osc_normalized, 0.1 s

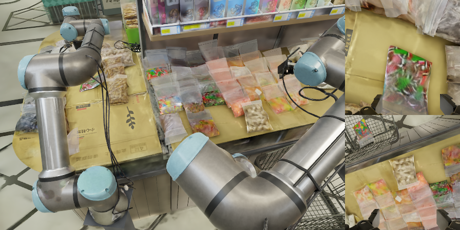R 374 -360 419, 49 0 -87, 1 100 1, 88. L 741 621 152, 0 0 -100, 83 56 0, 87. Camera -319 22 924, 67 6 -74, 9 -100 1

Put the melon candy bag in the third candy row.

[0.000, 0.000, 0.000, 0.000, 0.000, 0.000, -1.00, -0.001, 0.000, -0.012, 0.000, 0.000, -0.009, -1.00]
